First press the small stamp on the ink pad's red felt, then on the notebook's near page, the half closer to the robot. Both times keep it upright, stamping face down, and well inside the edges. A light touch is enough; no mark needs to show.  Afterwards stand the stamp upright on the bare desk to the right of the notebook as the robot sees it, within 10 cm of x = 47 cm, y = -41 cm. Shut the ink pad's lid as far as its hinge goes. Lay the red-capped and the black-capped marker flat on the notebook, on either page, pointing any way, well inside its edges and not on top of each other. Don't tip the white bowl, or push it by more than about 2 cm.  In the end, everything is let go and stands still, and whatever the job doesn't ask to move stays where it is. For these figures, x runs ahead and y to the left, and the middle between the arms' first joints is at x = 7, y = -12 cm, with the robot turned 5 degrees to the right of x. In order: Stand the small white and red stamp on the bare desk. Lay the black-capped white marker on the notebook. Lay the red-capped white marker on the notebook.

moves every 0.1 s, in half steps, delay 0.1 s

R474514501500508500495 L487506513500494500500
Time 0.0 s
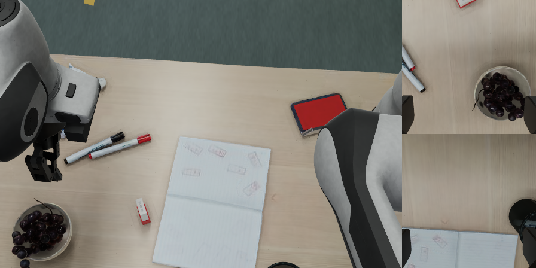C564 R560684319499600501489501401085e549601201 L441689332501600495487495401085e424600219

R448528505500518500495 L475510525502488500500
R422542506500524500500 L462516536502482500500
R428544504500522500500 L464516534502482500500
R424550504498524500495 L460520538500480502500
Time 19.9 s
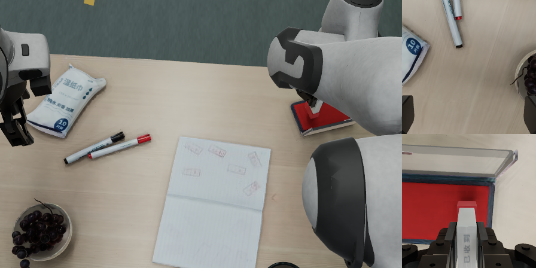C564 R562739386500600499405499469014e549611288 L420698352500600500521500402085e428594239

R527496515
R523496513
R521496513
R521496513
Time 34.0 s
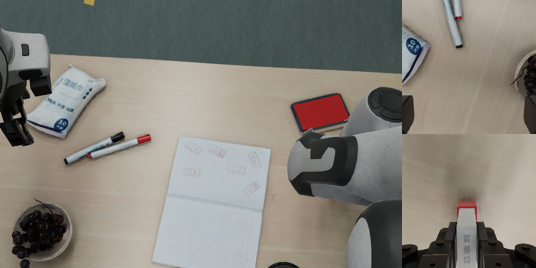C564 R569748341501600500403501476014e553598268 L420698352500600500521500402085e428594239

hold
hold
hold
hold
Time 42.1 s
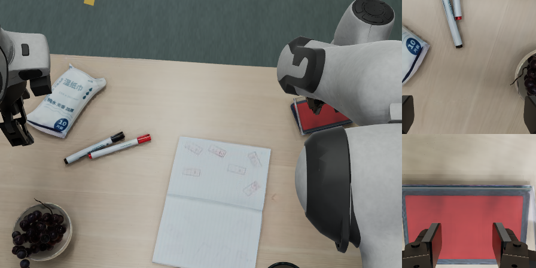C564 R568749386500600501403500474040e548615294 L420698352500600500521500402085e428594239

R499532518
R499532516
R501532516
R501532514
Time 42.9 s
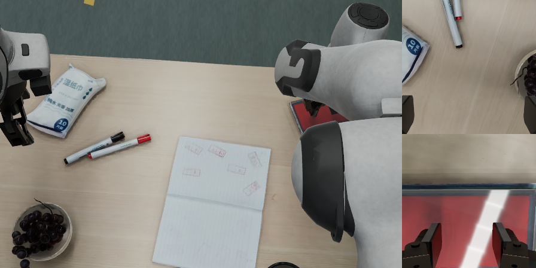C564 R568753387500600500403500474040e548618297 L420698352500600500521500402085e428594239

R503514512
R503514512
R503514510
R500512506
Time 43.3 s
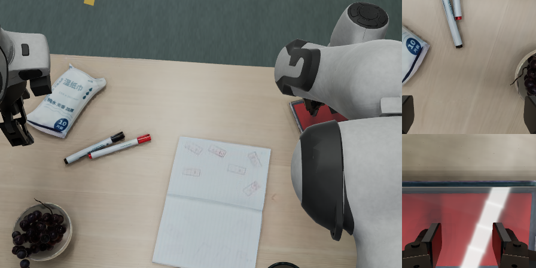C564 R568754388500600500403500475040e548619297 L420698352500600500521500402085e428594239

R500506504
hold
hold
hold
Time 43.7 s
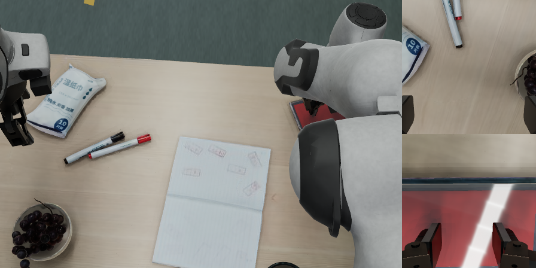C564 R568755389500600500403500475040e548620298 L420698352500600500521500402085e428594239

hold
hold
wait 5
R500472496 L504528506500496500490
R500446496 L509558512500490500490
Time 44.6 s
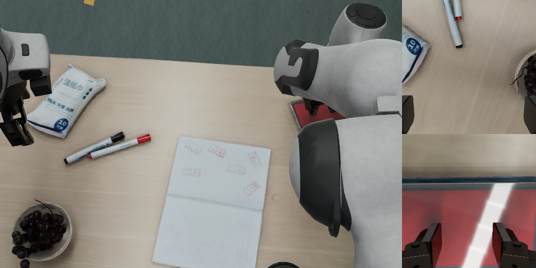C564 R568755389500600500403500475040e548620298 L420698352500600500521500402082e428593241

R500430496 L513576515500488500493
R499408488 L517592519502484500490
R503396480 L519596519502482500490
R503388472 L519596519504482500490
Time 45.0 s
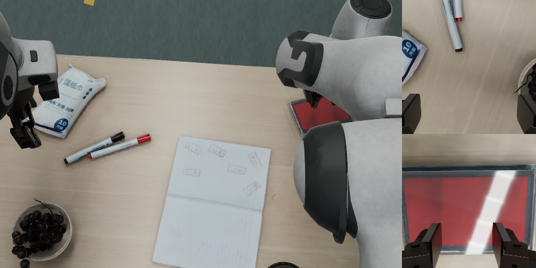C564 R567746391499600502403499476040e549616294 L421709353500600498525498403066e428593248

R502414470 L515572515504484500500
R499426448 L515570515504484500490
R496434426494500496500 L517572517506482502490
R497434410494500496500 L519582517506482502493
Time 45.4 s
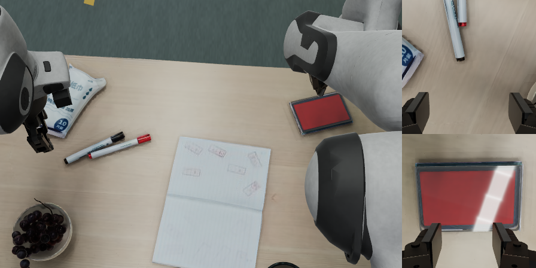C564 R568734389499600502403500476040e550610287 L423719356500600498531498405055e428593257

R496446420 L517566513506486500500
R495448412496498498508 L517570511504486500490
R495452400496498498508 L517574515506484500490
R494452388496500498505 L519582517506482500490
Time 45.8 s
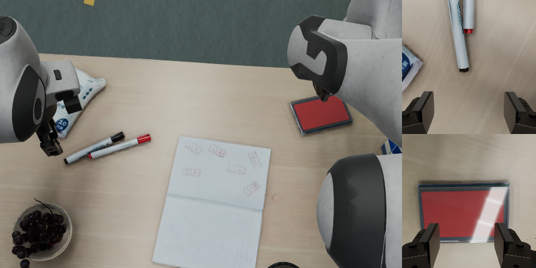C564 R568727380500600501403500476048e551604278 L424729357500600498535498406047e428594267

R493462404 L517566513504484500500
R493458402498500500509 L517572511504484500500
R493458398498498500509 L515574513504484500500
R492454388498498500506 L517580517506482500500
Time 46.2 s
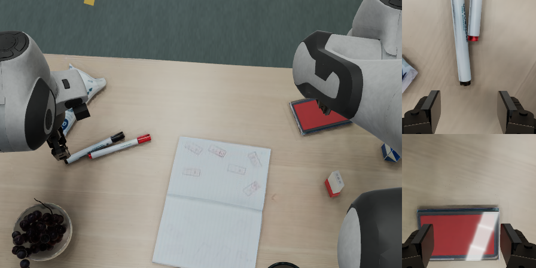C564 R568721370501600501403501476058e553599267 L425740358500600498540498409045e428596276

R491462406 L515564515506484500500
R491460402498498502509 L515542513504488500500
R491460398498498502509 L513520513506492500500
R490456388496498500506 L511506515506494500500
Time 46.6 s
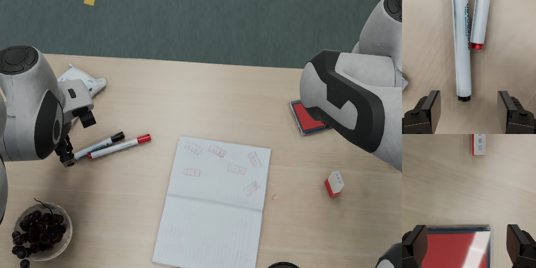C564 R568716359501600501403501476067e556595255 L426748358500600497544497410045e428598283

R491466406 L511500513506494500500
R491462404498498502510 L511498511506494500500
R493462400498500502509 L510500507506496500500
R495460394498500502508 L506502504
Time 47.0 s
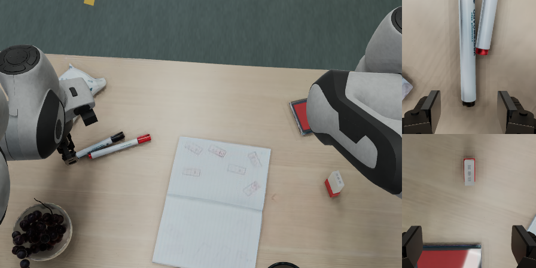C564 R566711348501600500403501476076e559593242 L427747360500600499546499411045e429599284

R497466408 L502502500
R498470414500498502509 L500504496
R498474424500498500509 L498502494
R496480430500498500505 L498502494
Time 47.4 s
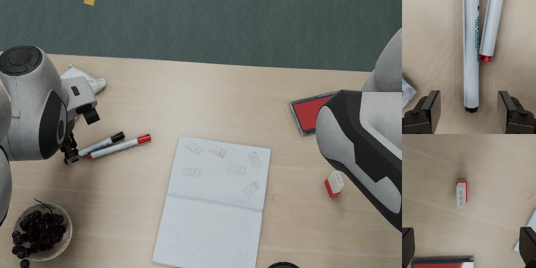C564 R566706339500600500403500476085e562593230 L427748360500600500546500411045e429599284

R497482436 L500500494
R497486442 L498498496
R497488450
R498490454
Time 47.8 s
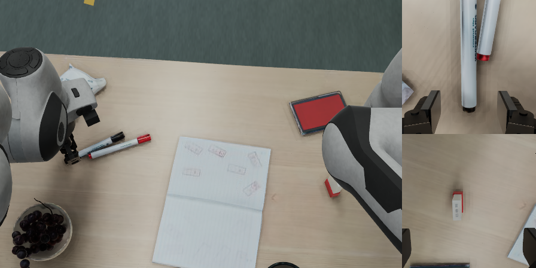C564 R566703333499600501403499476085e564595222 L427748360500600500546500411045e429599285

R498492458
R500494458
R500494460
R500496464
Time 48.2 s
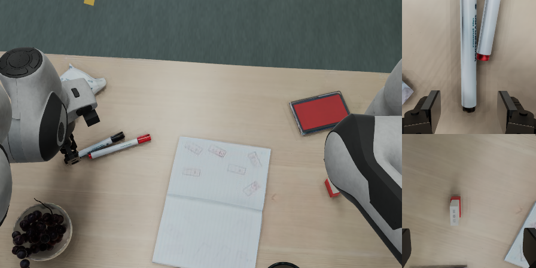C564 R566702330499600501403499476085e564596218 L427748360500600500546500411045e429599285

R500498470
R501500474
R501502476
R501504478
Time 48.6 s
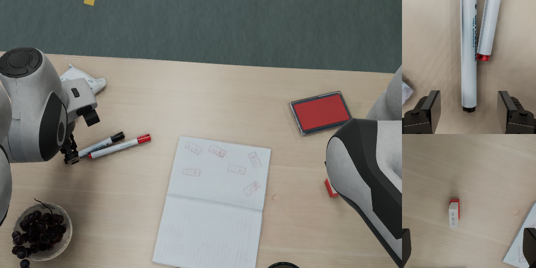C564 R566701329499600501403499476085e564596216 L427748360500600500546500411045e429599284

R501502482e493502486
R499500488
R500500494
hold
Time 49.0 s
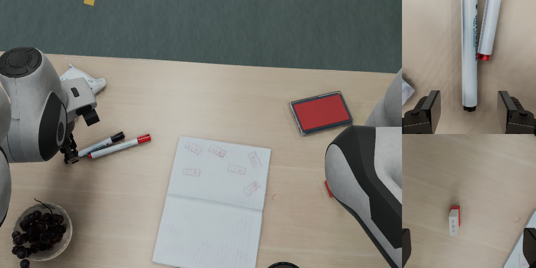C564 R566702326500600500403500476085e564597214 L427748360500600501546500411045e429599284

hold
hold
hold
L500516500498500500495
L500526502498500500495
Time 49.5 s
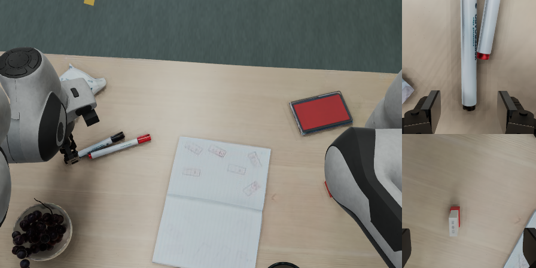C564 R566702326500600500403500476085e564597213 L427748360500600500546500411043e429599284

L500536502
L500542504
L500542506
L500540508500498500500
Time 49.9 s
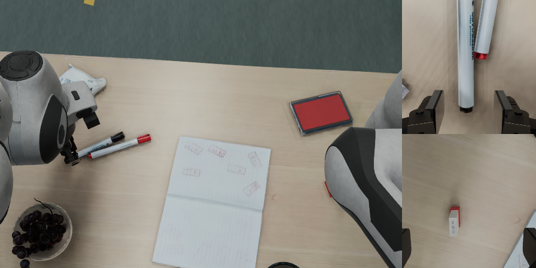C564 R566702326500600500403500476085e564597213 L427751359500600500546500411040e429600286

L501536510
L501534512
L501534512
L501532512
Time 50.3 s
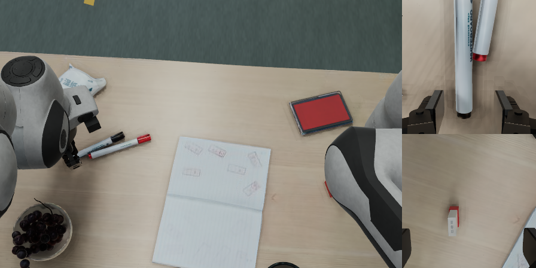C564 R566702326500600500403500475085e564597213 L427753358500600500547500412040e429601289

L501526512
L501522514
L503518514
L503516516
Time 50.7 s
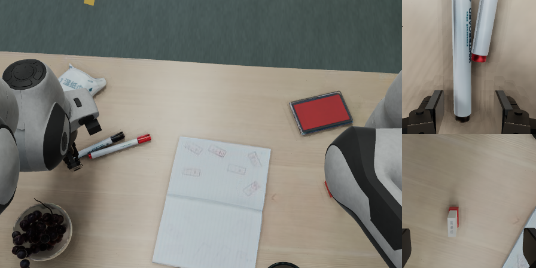C564 R566702326500600500403500475085e564597214 L427755358500600500547500412040e429602290

R502498504 L503516516
R502498504 L503514514
L503512510500500500460
L502508508500500500460
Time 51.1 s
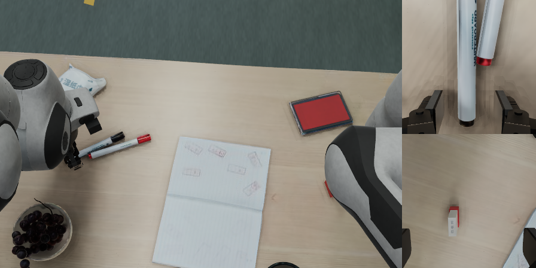C564 R566702326500600500403500475085e564597214 L427756360500600500547500412037e429603292

L502502504500500500463
L502498502500500500472
L502496500500500500482
L504496498500500500486
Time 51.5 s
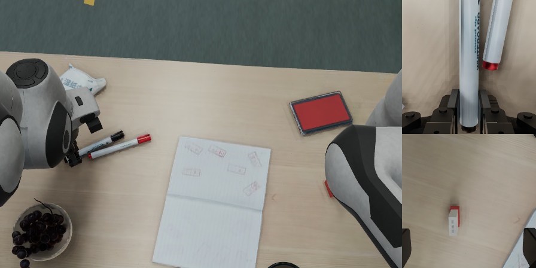C564 R566702326500600500403500475085e564597214 L427757360500600500547500412014e429603293

L502496496500500500486
L502496496500500500486
L502496496
L502496496
L502496496
L502496496
L502496496
L502496496
L502496496
L500496496
L500496496
L500498496
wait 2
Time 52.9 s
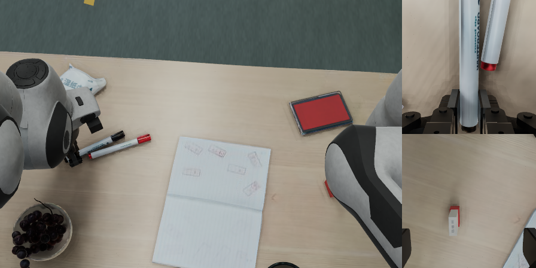C564 R566702326500600500403500475085e564597214 L427757360500600500547500412014e429603293

hold
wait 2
L500470500
L500440500
L534420492
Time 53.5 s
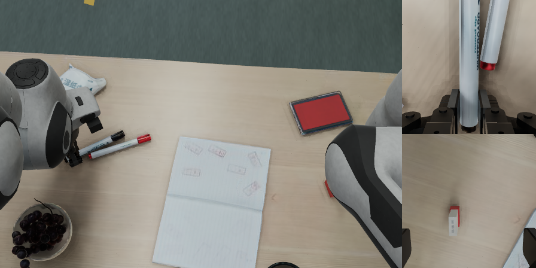C564 R566702326500600500403500475085e564597214 L427755360500600500547500412014e429602290

L567408485498502500490
L591432475498508500490
L599458471498514502490
L595484469498518502490
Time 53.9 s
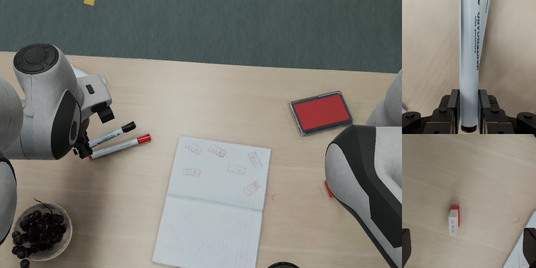C564 R566702326500600500403500475085e564597214 L439744359501600501545500411014e431598281

L563500475498514502490
L557506479498514502490
L561506483498516502490
L575504484498518502490
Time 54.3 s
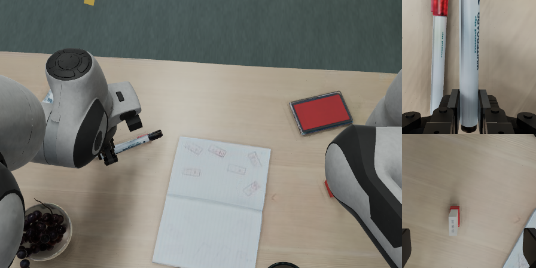C564 R566702326500600500403500475085e564597214 L451744355501600500538500408014e434597278

L562504489500514504490
L566504491500514504490
L568506491500516504490
L578506492500518502490
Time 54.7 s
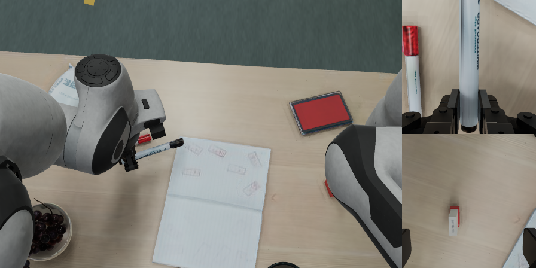C564 R566702326500600500403500475085e564597214 L462744352501600500531500405014e437597278

L562506497500514502490
L566508501500514502490
L572510502500516502490
L584512502500518502490
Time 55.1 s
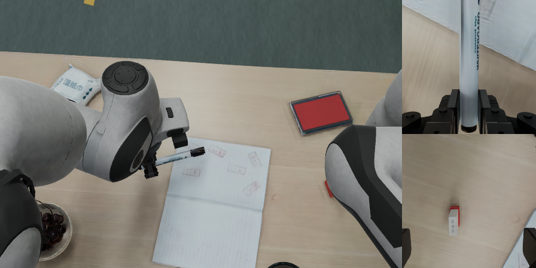C564 R566702326500600500403500475085e564597214 L473743349501600501525500403014e439597277

L570514504498516504490
L574520504498516504490
L574524504498516504490
L574528504496516504490
